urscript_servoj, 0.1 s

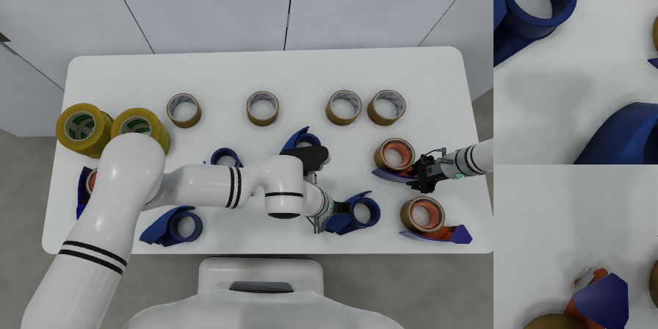R joints 29 72 -122 -61 -96 -67 278, 321 -368 55, 2 15 -99, -99 12 0, 15. L joints -85 -112 155 72 -75 -42 -90, 236 -162 95, 0 -43 -90, 0 -90 43, 0. Camera 159 17 849, 24 4 -97, 1 -100 -4
servoj([0.5113, 1.2532, -2.1378, -1.0689, -1.6766, -1.1726, 4.8597]) # right
rq_move(192) # right
servoj([-1.4755, -1.9476, 2.7087, 1.2611, -1.3048, -0.7392, -1.5755]) # left
rq_move(255) # left

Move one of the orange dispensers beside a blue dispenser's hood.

servoj([0.5130, 1.2651, -2.1416, -1.0558, -1.6808, -1.1649, 4.8563]) # right
rq_move(255) # right
